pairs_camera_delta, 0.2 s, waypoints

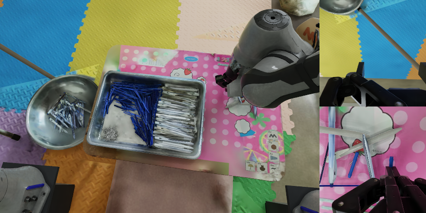R 255 -69 750, 4 34 94, -100 5 3, 4. L -762 -207 473, 13 -11 99, -99 -8 12, 89. Camera 984, -5 -36 -93

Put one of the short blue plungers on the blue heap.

R: position x=-23 y=-10 z=-63 rotation rx=-0.7 ry=+0.3 rz=-0.6 grip=-4 | L: position x=+62 y=-6 z=+47 rotation rx=-5.1 ry=+1.0 rz=+6.7
